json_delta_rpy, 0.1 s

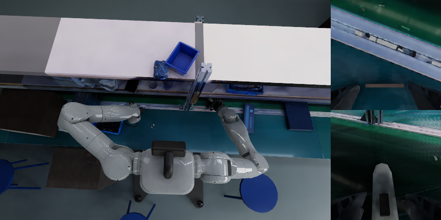R 490 -300 13, 79 37 -50, 42 -91 -1, 47. L 347 241 12, 31 12 -94, 37 -93 0, 57. Camera 15 9 1160, 30 1 -95, 5 -100 0

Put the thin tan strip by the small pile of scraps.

{"right": {"grip": 0.61}}
